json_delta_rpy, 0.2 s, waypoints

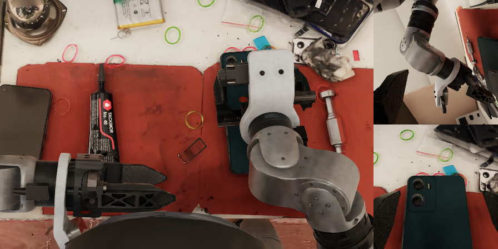R 287 -90 45, 79 4 -61, 7 -100 2, 82. L 133 25 116, -1 -99 -16, 33 14 -93, 81. Camera 94 -4 695, 19 0 -98, 1 -100 0

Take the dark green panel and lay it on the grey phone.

{"right": {"position": {"x": 2.7, "y": -3.4, "z": 29.6}, "rotation": {"roll": 0.5, "pitch": 0.2, "yaw": 0.7}}, "left": {"position": {"x": -0.2, "y": -0.2, "z": 0.2}, "rotation": {"roll": -0.1, "pitch": -0.1, "yaw": 0.0}, "grip": 1.00}}
